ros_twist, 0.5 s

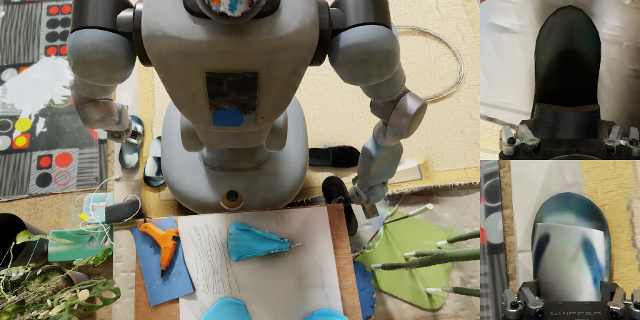R -190 -466 28, -19 -15 -97, 2 99 -16, 73. L 111 433 54, -5 -4 -100, 31 -95 3, 73. Camera 369 5 1441, -31 1 -95, 1 100 1

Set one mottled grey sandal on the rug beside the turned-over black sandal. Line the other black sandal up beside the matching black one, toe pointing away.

right_twist: {linear: {x: 0.072, y: 0.010, z: -0.004}, angular: {x: 0.00, y: -0.01, z: 0.00}}
right_gripper: {position: 0.033}
left_twist: {linear: {x: -0.204, y: 0.028, z: 0.133}, angular: {x: -0.02, y: 0.00, z: -1.14}}
left_gripper: {position: 0.032}
